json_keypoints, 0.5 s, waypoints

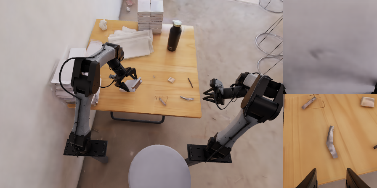R 293 -315 77, 15 78 -60, 97 -24 -8, 35. L 346 100 79, -38 -60 -71, 87 -48 -7, 87. Camera -143 26 867, 48 2 -88, 4 -100 0
{"right": {"points": [275.6, -408.6, 149.6, 266.9, -307.9, 79.4, 319.8, -321.2, 75.0]}, "left": {"points": [391.7, 171.2, 163.6, 392.1, 74.0, 75.4, 299.1, 125.5, 82.5]}}

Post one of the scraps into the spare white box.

{"right": {"points": [286.7, -387.9, 127.3, 279.4, -286.2, 58.5, 332.0, -297.4, 57.4]}, "left": {"points": [395.5, 171.9, 172.1, 395.8, 71.3, 88.6, 306.2, 123.5, 89.8]}}
